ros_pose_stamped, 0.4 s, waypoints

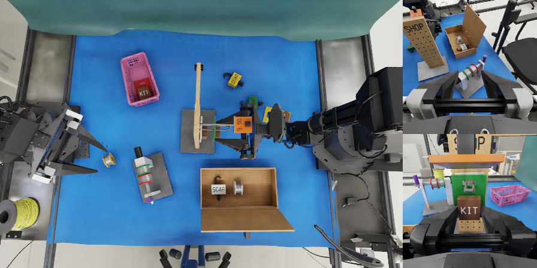R -1 -66 130, 0 100 3, 100 0 0, 37. L -94 213 248, -31 -84 -44, -94 35 1, 43. Camera -132 -15 771, 19 0 -98, 2 -100 1
right_pose: {position: {x: -0.0008, y: -0.0660, z: 0.1295}, orientation: {x: -0.493, y: -0.493, z: -0.506, w: 0.507}}
right_gripper: {position: 0.0370}
left_pose: {position: {x: -0.0939, y: 0.2129, z: 0.2481}, orientation: {x: 0.486, y: -0.694, z: 0.301, w: 0.437}}
left_gripper: {position: 0.0427}

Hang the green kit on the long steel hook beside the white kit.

right_pose: {position: {x: 0.0020, y: -0.0529, z: 0.1283}, orientation: {x: -0.494, y: -0.491, z: -0.508, w: 0.507}}
right_gripper: {position: 0.0259}
left_pose: {position: {x: -0.0937, y: 0.2129, z: 0.2480}, orientation: {x: 0.486, y: -0.694, z: 0.301, w: 0.437}}
left_gripper: {position: 0.0426}
